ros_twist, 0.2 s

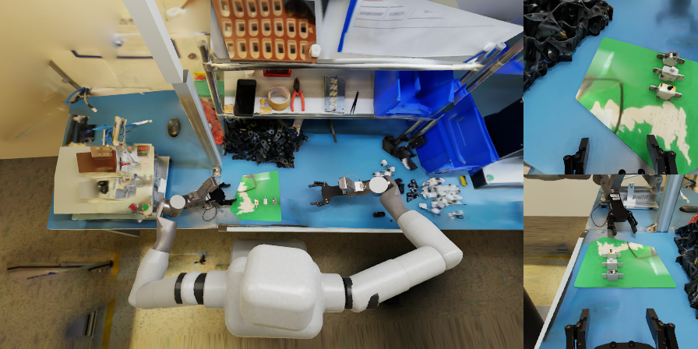R 354 -170 99, -8 94 -35, 100 8 0, 69. L 370 185 32, 33 -77 -55, -89 -44 8, 69. Camera 72 30 1203, 32 1 -95, 3 -100 -1

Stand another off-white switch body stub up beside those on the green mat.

right_twist: {linear: {x: 0.000, y: 0.000, z: 0.000}, angular: {x: 0.00, y: 0.00, z: 0.00}}
right_gripper: {position: 0.070}
left_twist: {linear: {x: 0.016, y: 0.334, z: 0.004}, angular: {x: 0.60, y: 0.35, z: 0.93}}
left_gripper: {position: 0.070}
